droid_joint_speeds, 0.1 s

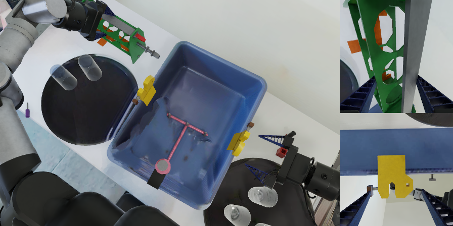R joints -57 -53 44 -47 -144 89 -13, 418 -143 170, -8 93 -37, -100 -8 -1, 101. L joints -60 84 -63 -49 128 49 33, 528 533 150, 59 -9 -80, 81 0 59, 73. Camera 190 22 935, 23 16 -96, 57 -82 0

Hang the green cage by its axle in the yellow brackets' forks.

[0.00, 0.00, 0.00, 0.00, 0.00, 0.00, 0.00, 0.02, -0.30, 0.33, -0.09, -0.44, -0.26, 0.20, -0.49, 0.69]
